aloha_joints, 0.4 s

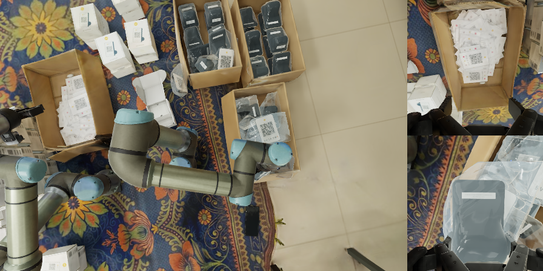R joints -22 -109 117 -103 -102 46, -65 -603 272, -22 0 -97, 38 -92 -9, 77. L joints 72 -126 113 -104 -81 -14, 378 290 417, 47 2 -88, 2 100 3, 88. Camera 68 -365 1240, 7 -1 -100, -21 -98 0
[1.251, -2.202, 1.973, -1.812, -1.416, -0.242, 1.00, -0.377, -1.901, 2.040, -1.798, -1.789, 0.797, 0.88]

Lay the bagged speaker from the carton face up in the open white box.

[1.251, -2.202, 1.973, -1.812, -1.416, -0.242, 1.00, -0.338, -1.906, 1.764, -1.509, -1.791, 0.837, 0.42]
